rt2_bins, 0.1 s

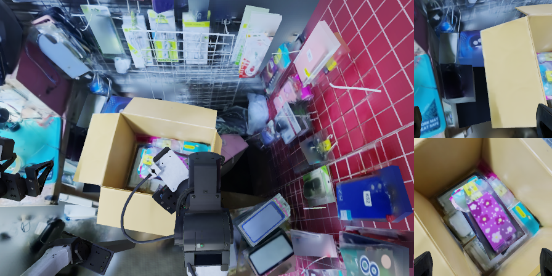R 308 -40 401, 35 56 -75, 90 -42 11, 84. L 215 287 431, 75 11 -65, 15 -99 0, 91. Camera 205 -137 963, 37 9 -92, 34 -94 4

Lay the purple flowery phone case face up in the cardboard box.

1 128 128 128 128 128 128 36 128 128 128 128 128 128 19
